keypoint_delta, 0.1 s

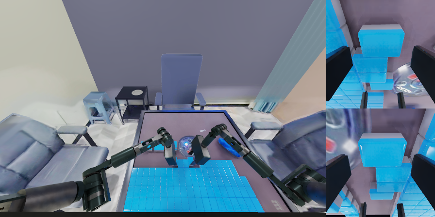R 188 717 388, -30 95 0, 0 0 -100, 64. L 74 715 385, 30 95 0, 0 0 100, 64. Base. Camera 769, 0 61 80, 100 0 0

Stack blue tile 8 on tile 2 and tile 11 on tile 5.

R499502500501499497500500506 L500504500498499502500500502 B500500500
